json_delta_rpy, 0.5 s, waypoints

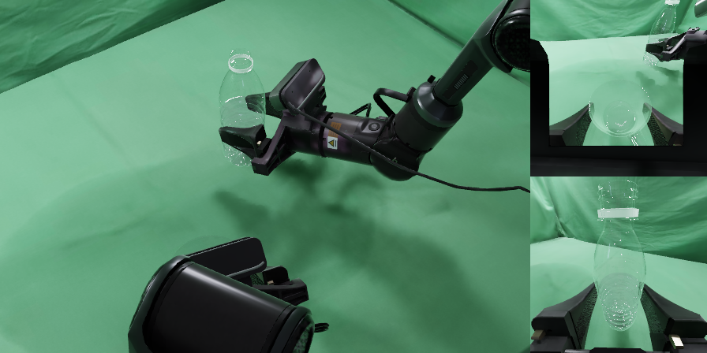R 465 -66 71, 87 44 -23, 45 -89 0, 60. L 273 102 55, 86 -18 -48, -21 -98 -1, 88. Camera -192 350 810, 56 -38 -74, -56 -83 0

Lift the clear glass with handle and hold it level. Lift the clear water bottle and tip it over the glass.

{"right": {"position": {"x": 4.3, "y": 2.9, "z": 57.0}, "rotation": {"roll": -2.4, "pitch": -5.6, "yaw": 1.2}, "grip": 0.19}, "left": {"position": {"x": 3.9, "y": -2.4, "z": 23.9}, "rotation": {"roll": -1.2, "pitch": -1.9, "yaw": 0.4}, "grip": 0.47}}
